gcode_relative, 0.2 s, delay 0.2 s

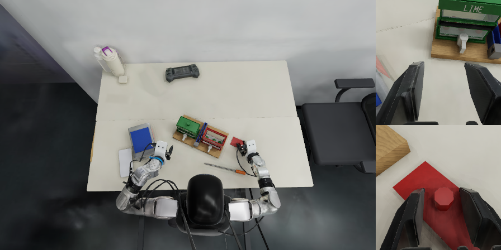R 333 -227 15, 76 31 -56, 36 -93 -2, 34. L 279 162 137, 75 -26 -60, -31 -95 3, 38. Camera 36 51 1104, 34 2 -94, 3 -100 -1

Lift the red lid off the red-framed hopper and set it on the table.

T1 G91 G1 X-4.2 Y-1.7 Z4.0 A0.1 B-0.2 C0.0 S35.2
T2 G91 G1 X20.1 Y-21.3 Z4.1 A-0.1 B-0.5 C-1.4 S36.4
